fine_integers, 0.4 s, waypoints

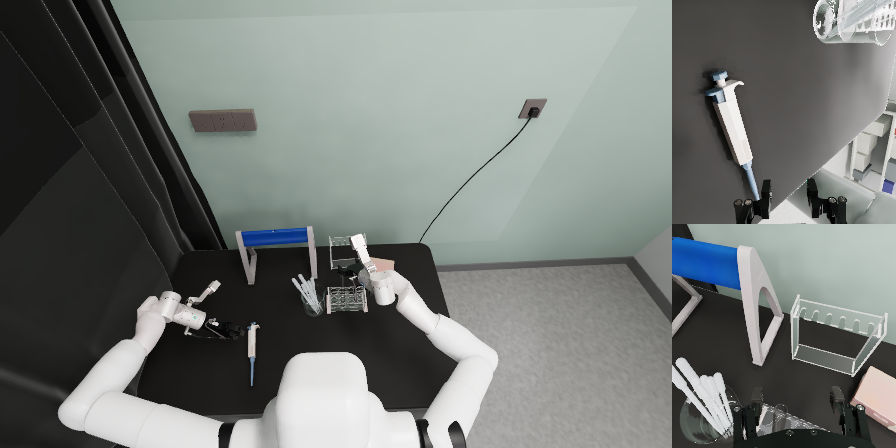R 560 -79 263, 74 35 -58, 41 -91 -3, 65. L 358 325 142, -5 -70 -71, -2 -71 71, 35. Camera -87 -31 1228, 66 0 -75, -2 -100 -1
56038,-7899,26260,-25566,-5242,-13106,6496,35803,32486,14172,23578,-445,-575,3483

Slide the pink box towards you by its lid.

59478,-18026,22599,-27867,-1124,-12923,6621,35819,32497,14184,23578,-447,-578,3587
